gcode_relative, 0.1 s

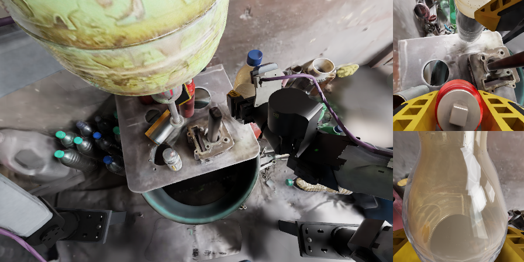R 349 -111 161, 90 27 -33, 31 -95 7, 70. L 348 51 162, 8 -55 -83, -98 -21 5, 45. Camera 71 -5 542, 38 5 -92, 5 -100 -4

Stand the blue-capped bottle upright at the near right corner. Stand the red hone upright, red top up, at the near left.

T1 G91 G1 X-13.1 Y-4.3 Z-1.0 A-0.1 B0.1 C-0.3 S28.9
T2 G91 G1 X-5.6 Y2.7 Z9.3 A-0.4 B-0.1 C-2.3 S0.0
